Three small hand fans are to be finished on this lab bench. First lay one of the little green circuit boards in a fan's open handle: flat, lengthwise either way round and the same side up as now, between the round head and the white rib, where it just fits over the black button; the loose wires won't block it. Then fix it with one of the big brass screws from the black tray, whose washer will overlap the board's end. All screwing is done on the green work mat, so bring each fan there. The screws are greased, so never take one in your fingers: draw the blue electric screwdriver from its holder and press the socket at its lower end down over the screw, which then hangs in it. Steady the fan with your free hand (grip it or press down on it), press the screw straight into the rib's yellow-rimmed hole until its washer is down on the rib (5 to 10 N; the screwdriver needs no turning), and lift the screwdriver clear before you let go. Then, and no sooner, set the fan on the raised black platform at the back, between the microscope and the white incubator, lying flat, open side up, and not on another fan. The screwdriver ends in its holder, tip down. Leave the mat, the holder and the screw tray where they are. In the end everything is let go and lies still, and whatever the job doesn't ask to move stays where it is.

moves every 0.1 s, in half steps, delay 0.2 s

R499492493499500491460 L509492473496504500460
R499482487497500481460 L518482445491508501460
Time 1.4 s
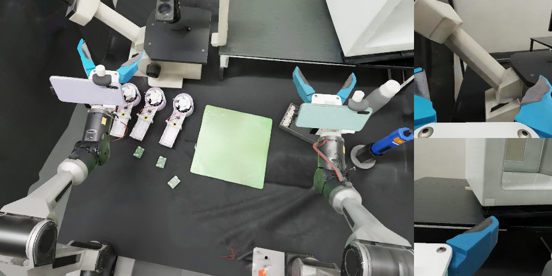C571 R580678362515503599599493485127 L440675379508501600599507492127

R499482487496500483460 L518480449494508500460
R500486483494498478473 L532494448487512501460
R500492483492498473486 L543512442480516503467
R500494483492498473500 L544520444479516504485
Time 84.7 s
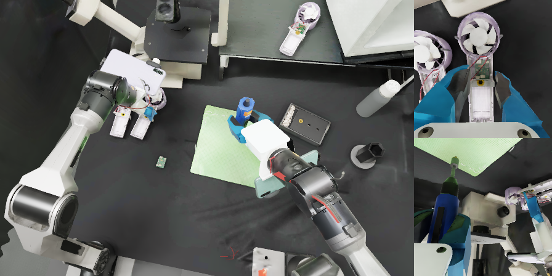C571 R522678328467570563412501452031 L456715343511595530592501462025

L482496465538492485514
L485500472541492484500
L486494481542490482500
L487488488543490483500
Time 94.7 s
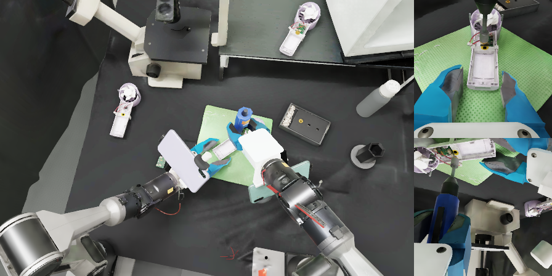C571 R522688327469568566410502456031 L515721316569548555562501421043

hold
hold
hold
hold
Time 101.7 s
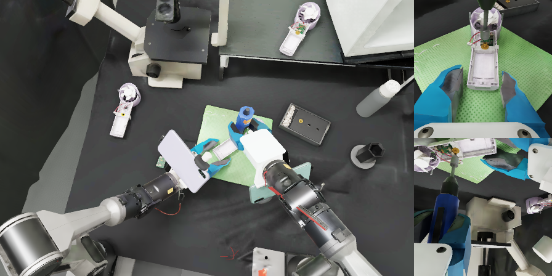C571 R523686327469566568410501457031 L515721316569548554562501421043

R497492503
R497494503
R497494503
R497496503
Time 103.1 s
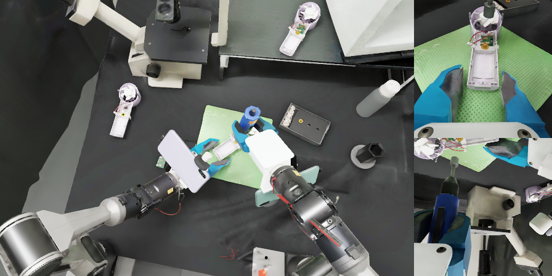C571 R526677324468561572409501458031 L515721316569548554562501421043

R570528481487518495490
R568532497486518497490 L501492503
R570534513488522497490 L503484503503500499490
R581534524488524497490 L503478503
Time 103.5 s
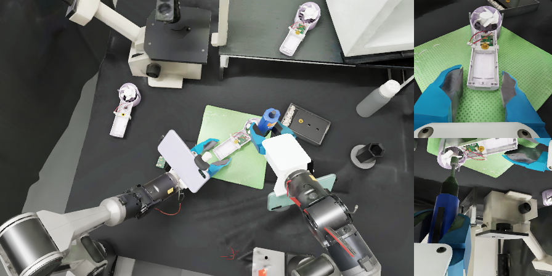C571 R538678323477565573405501468031 L515721316569548554562501421043

R580532532488524497490 L508454507505500493490
R579524540493524497490 L513430512507500492490
R566514544496522500490 L517414516511500489490
R566506550499522502490 L522398520512500486490
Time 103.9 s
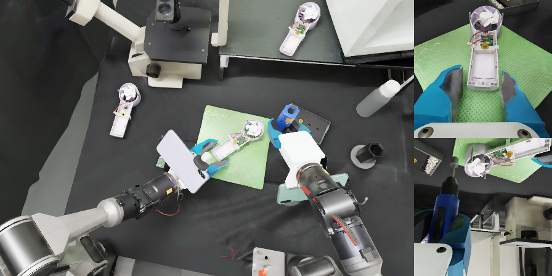C571 R552683328488568572402502482031 L514720315568550554562501422043

R569502554500522500490 L523392518512500486490
R568502551500520500490 L521396517512502486490
R568504551499520502490 L523392518508500490490
R570506552500522500490 L521388522505500493490
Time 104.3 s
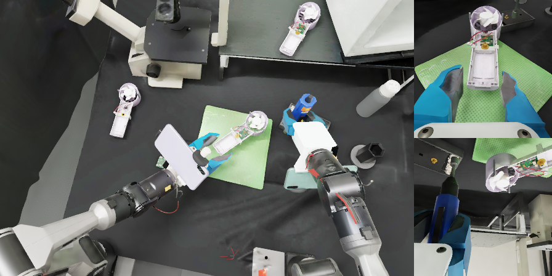C571 R563683336497569573400502494031 L515708317570545556562501422043

R570506552500520500490 L519384523504500495490
R551516540501516503490 L519384527502498494490
R534526527502510501490 L520386532504496495490
R522532520504508501490 L521388534503496497490
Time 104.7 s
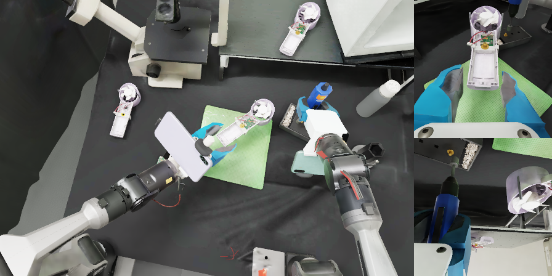C571 R574685343505568573400502505031 L518695320569545556563500422043

R515530510 L521390539503494497490
R510526502 L522394541503492497490
R508520497 L526400543503492497490
R506516496 L532424554501490498490
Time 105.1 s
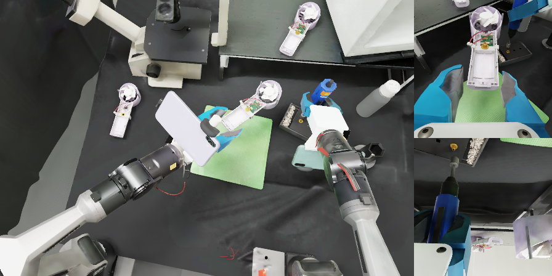C571 R576687346507566575400501508031 L520680327567546559566500425043

R506516496 L538444567500488500490
R506516496 L537462564500490500490
R505514498 L538480565500488500490
R503510499 L541488570503486499490
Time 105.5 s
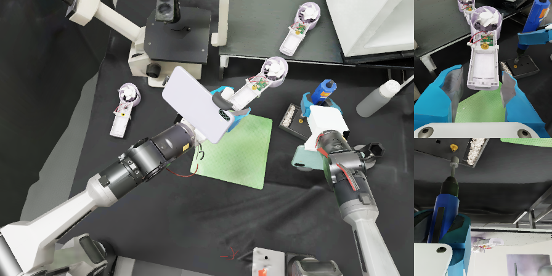C571 R576687346507566575400501508031 L524673337561548563572500430043

R503504499 L544492578503484497490
L536486555504490495490
L536480551505492493490
L538472554507492492490
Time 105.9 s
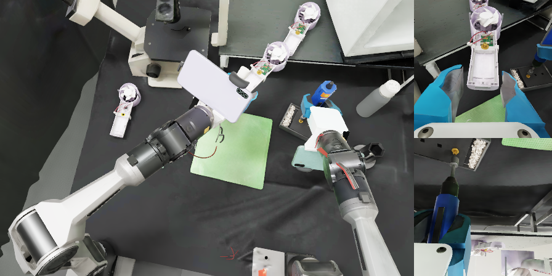C571 R577689346507567574400501509031 L529676348554551567578500437043

L546468564510488491490
L546470568510486491490
L547472566509486493490
L545472565509486493490
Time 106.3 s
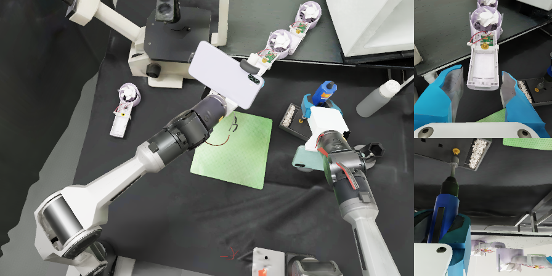C571 R577689346507567574400501509031 L534677358550549572582499443043

L545472565511486494490
L545472565512486492490
L541476568512484492490
L538480565512484492490
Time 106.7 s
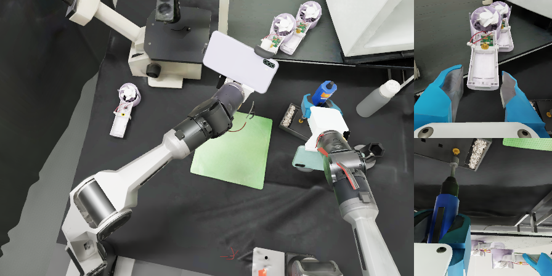C571 R577689346507567574400501508031 L540678370543546578587499451043

L533482558511486494490
L526480543509490495490
L513486527507494499490
L505490515504496500490
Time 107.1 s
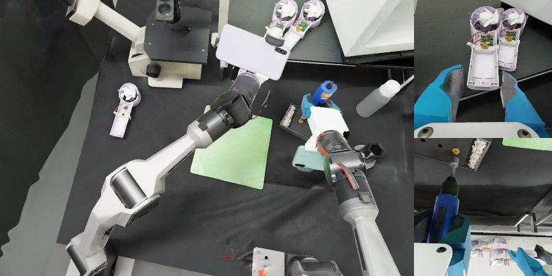C571 R576689346507567574400501508031 L544680381537543583592498460042

L503492510
L501488507504498500490
L501486509
L501484509506498500490
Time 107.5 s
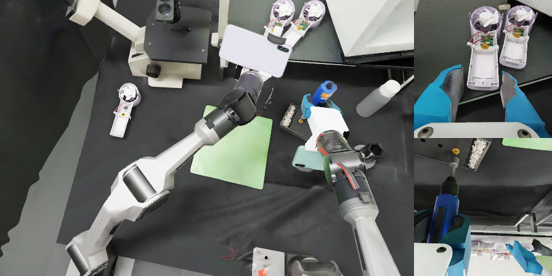C571 R576689346507567574400501508031 L544683382534544583593499462042

L501486507
L504492506503500499490
L505496504
L506494502
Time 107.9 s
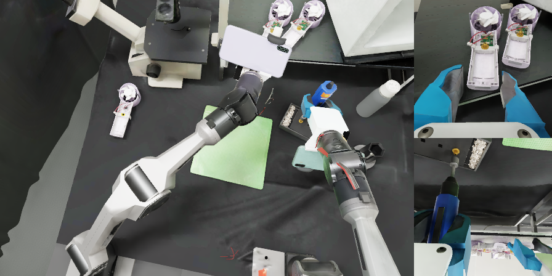C571 R577689346507567574400501508031 L543684383533544584593500463042

L506496502
L506496502
L506494502
L506494502
L506494502
L506494502
L504496501
L504494501
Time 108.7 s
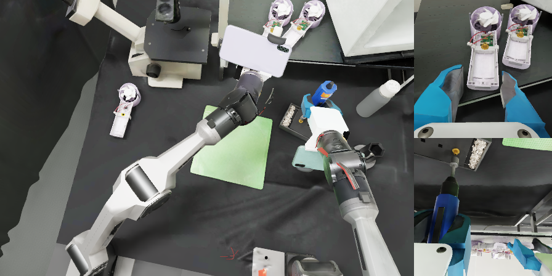C571 R577689346507567574400501508031 L544684383533543584593500463042

L504496500
L504496500
L503496499
L503496499
L503496499
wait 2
L500498500500500500514
L500496500500500500509
L500496500500500500506
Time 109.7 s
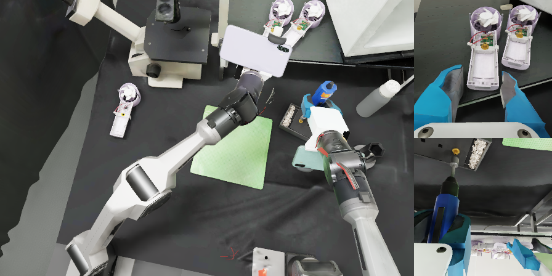C571 R577689346507567574400501508031 L544684384533543584593500463044

hold
hold
L498504499
R499504497 L488498471499502504500
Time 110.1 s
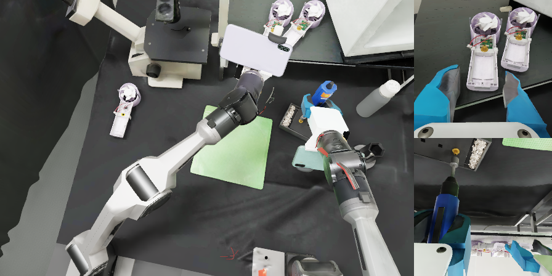C571 R577689346507567574400501508031 L544683384534543584593500463051

R500508496 L477492443496502505500
R500510494 L472482424496504505500
R499506497 L481478434
R499500502 L477478435499502502500
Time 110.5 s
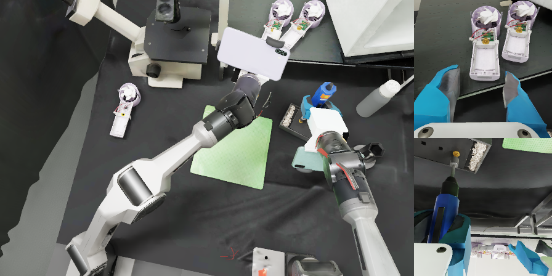C571 R577691345507568573400501508031 L541683377533546582593502462051

R500496504 L469478432
R500498504 L459482425498500499500
R500498504 L472482448
R500500504 L464492455496498500494
